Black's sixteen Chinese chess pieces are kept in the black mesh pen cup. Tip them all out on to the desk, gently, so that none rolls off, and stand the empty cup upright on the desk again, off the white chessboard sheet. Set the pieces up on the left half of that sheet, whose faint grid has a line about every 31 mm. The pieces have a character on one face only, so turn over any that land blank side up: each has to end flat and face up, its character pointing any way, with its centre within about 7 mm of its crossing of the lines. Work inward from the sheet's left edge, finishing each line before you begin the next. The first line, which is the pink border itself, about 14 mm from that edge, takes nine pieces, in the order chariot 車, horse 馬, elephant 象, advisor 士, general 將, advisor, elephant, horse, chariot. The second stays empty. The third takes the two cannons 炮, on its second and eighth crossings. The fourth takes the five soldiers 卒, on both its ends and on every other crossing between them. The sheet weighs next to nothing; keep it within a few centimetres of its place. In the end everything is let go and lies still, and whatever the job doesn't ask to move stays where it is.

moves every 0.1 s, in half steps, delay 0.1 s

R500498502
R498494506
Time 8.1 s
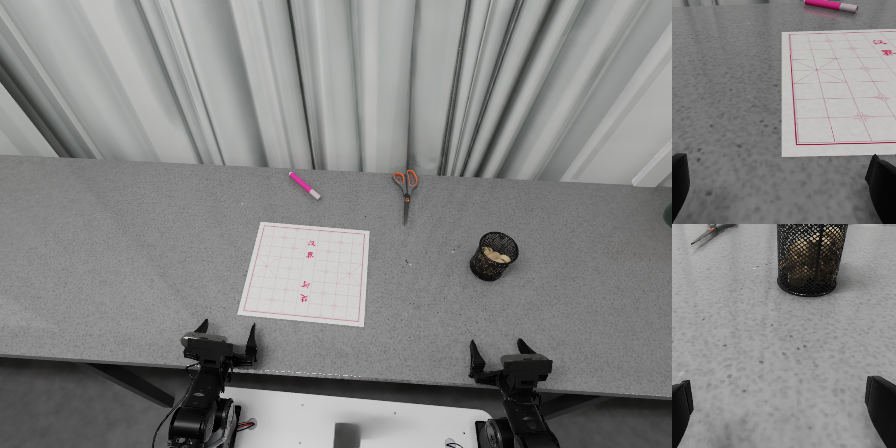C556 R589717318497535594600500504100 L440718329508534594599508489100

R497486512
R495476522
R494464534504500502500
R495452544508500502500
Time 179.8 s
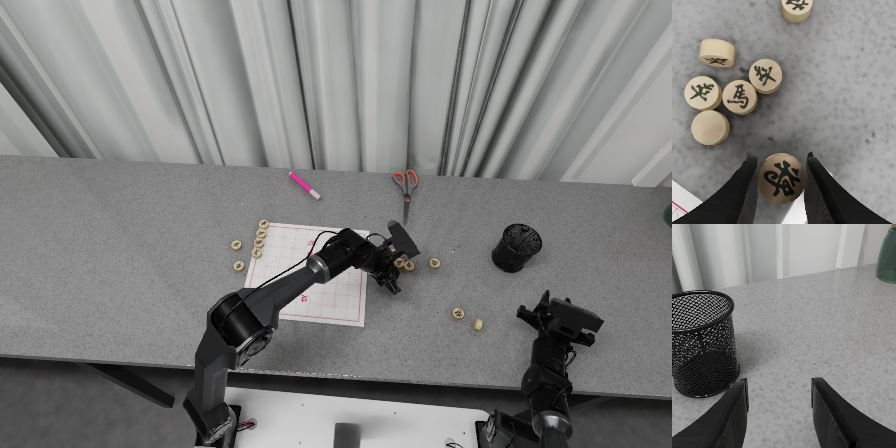C556 R620699337542524587590500456036 L535714359543588521544500410025

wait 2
R498502500501502512500 L481502513500496502500
R496504502504504526500 L463502524498492502500
R494508502502504536500 L448504531498488504500
R492506504502506540500 L438506534496488506500
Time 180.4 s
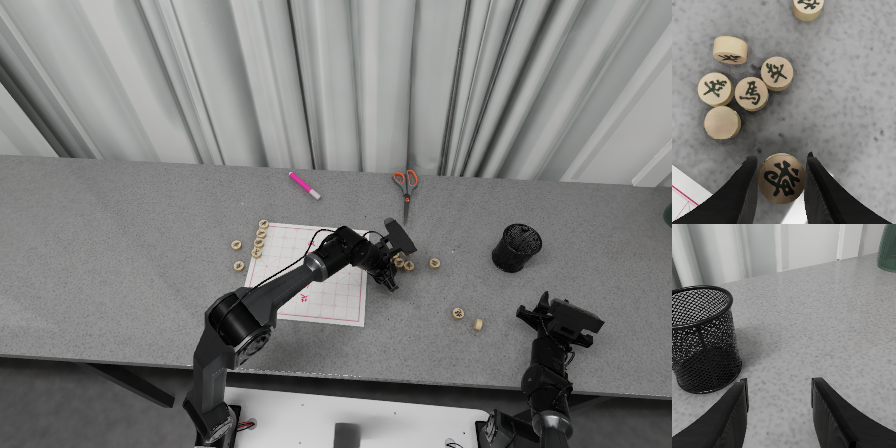C556 R620701337542528587589506455036 L532713362542588522546500411025

R490506507500506540500 L438510530496488506500
R490506507500506538500 L436510528496488506500
R486508505499508544500 L435512524496488506500
R484512505499508548500 L435512524496488506500
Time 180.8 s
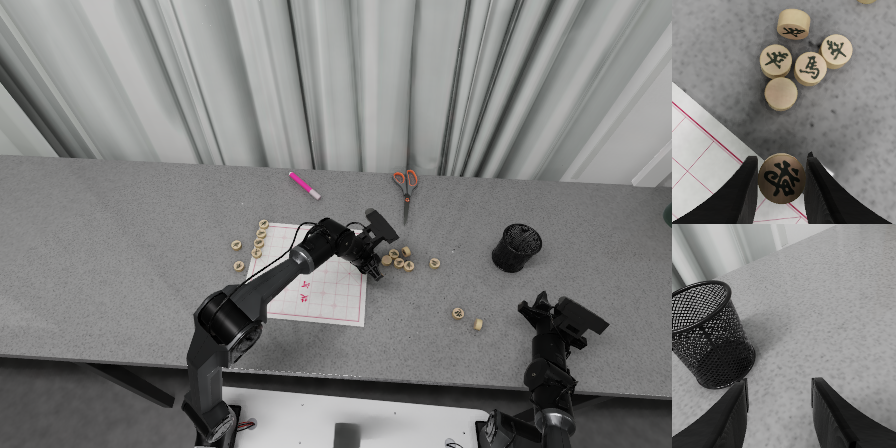C556 R619702338538536585584526452036 L522713367539589525554500416025

R480514505497508550500 L435512522496490506500
R478516503495508548500 L435514520496490506500
R478514501493510549500 L433514518496490506500
R476516501493510549500 L433514516494490506500
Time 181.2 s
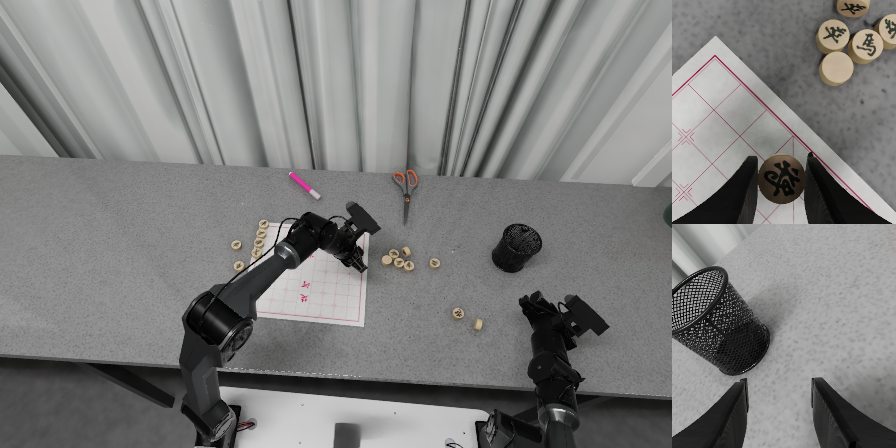C556 R615705338531546583572546448036 L511713372535590527560500420025

R474516500491510547500 L433514514494488506500
R472516498489510545500 L433516512492488506500
R470516496487510545500 L432518510492488506500
R468516496487510545500 L432518508492488506500
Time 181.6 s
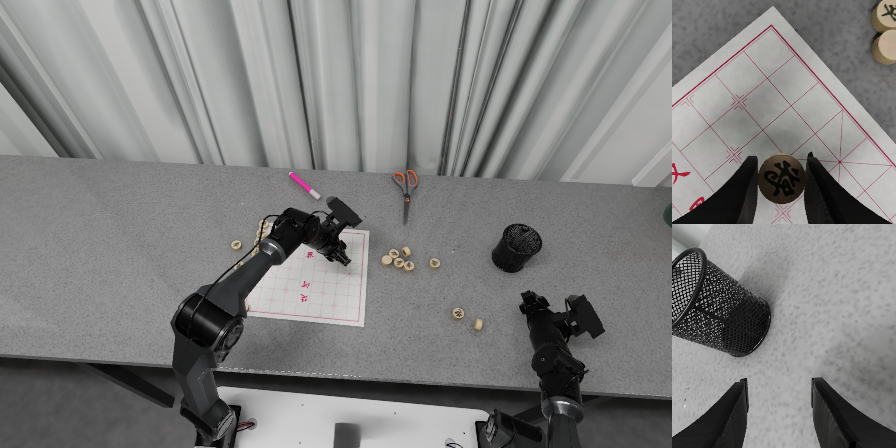C556 R612708338523557579553561441036 L500713375531591528566500425025

R464516494485508545500 L432518504492488506500
R462514494485508545500 L432518502492490506500
R457514493483510547500 L430520500492490506500
R455514491483510547500 L430520500492488506500
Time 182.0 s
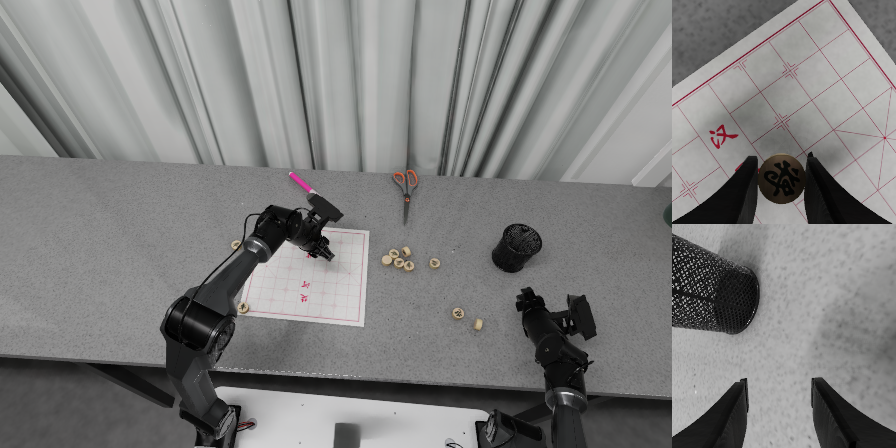C556 R607710338514567573534566433036 L489713378527592529572501431025

R453514487481510547500 L430522496490488507500
R451512487479510547500 L432522494490488507500
R449510485477510547500 L429522492490488507500
R447510483477510547500 L429524490490488505500
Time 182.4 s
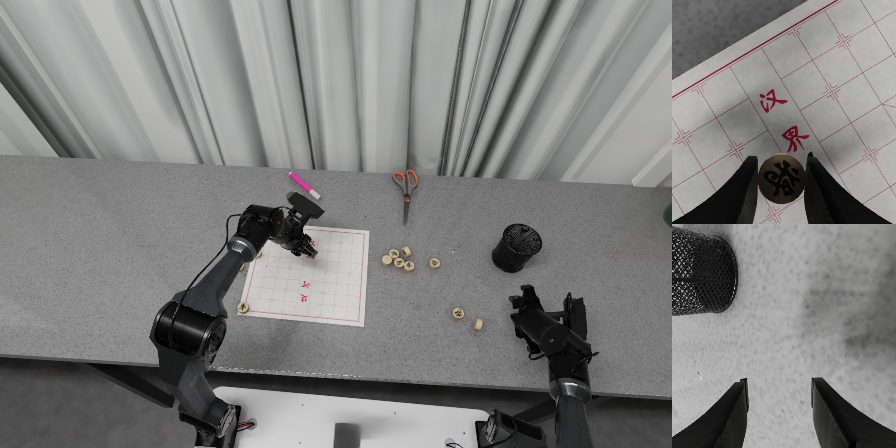C556 R602712337503575567513566426036 L478713378523593530578501437025

R445510479475510548500 L431524488488488505500
R443508479473510548500 L431524486488488505500
R441506478471508546500 L433524482488488505500
R440504476471508546500 L435526480488486505500
